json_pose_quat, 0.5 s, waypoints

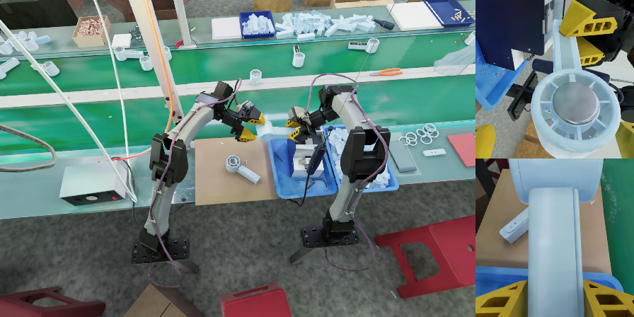R 349 -194 190, -3 81 -58, 100 8 5, 31. L 356 -75 212, -37 -88 -29, 4 -32 95, 83. Camera -171 28 962, 48 -3 -88, -8 -100 -2
{"right": {"position": [0.349, -0.194, 0.190], "rotation": [0.318, -0.596, -0.660, -0.328], "gripper": 0.031}, "left": {"position": [0.356, -0.075, 0.212], "rotation": [0.574, 0.797, -0.094, -0.163], "gripper": 0.083}}

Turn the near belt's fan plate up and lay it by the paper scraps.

{"right": {"position": [0.351, -0.193, 0.193], "rotation": [0.321, -0.595, -0.658, -0.334], "gripper": 0.020}, "left": {"position": [0.351, -0.102, 0.222], "rotation": [0.587, 0.791, -0.104, -0.137], "gripper": 0.074}}
